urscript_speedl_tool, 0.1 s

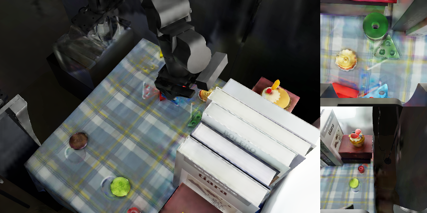R -229 446 166, 61 65 -45, -60 1 -80, 73. L 35 639 424, 26 95 -18, -54 -1 -84, 42. Camera 678, 0 86 51, 100 0 0

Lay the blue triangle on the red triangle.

speedl(in_tool([0.000, 0.000, 0.000, 0.00, 0.00, 0.00]), a=5) # right
rq_move(3) # right
speedl(in_tool([-0.058, -0.012, 0.007, 0.12, 0.01, -0.30]), a=5) # left
rq_move(147) # left
